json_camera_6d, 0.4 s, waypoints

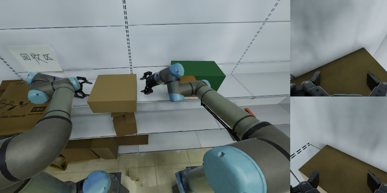R -27 -78 812, -63 19 75, 4 98 -21, 88. L -385 -50 819, 73 14 67, -4 -97 26, 87. Camera 1123, -1 -69 -72
{"right": {"position": [-0.027, -0.078, 0.812], "rotation": [0.773, 0.102, 0.627, 0.039, 0.977, -0.208], "gripper": 0.088}, "left": {"position": [-0.385, -0.050, 0.819], "rotation": [-0.685, 0.216, 0.696, -0.045, -0.966, 0.256], "gripper": 0.087}}

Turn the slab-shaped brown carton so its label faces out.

{"right": {"position": [-0.029, -0.071, 0.819], "rotation": [0.725, 0.106, 0.681, 0.038, 0.981, -0.193], "gripper": 0.088}, "left": {"position": [-0.383, -0.050, 0.819], "rotation": [-0.681, 0.187, 0.708, -0.040, -0.975, 0.218], "gripper": 0.087}}
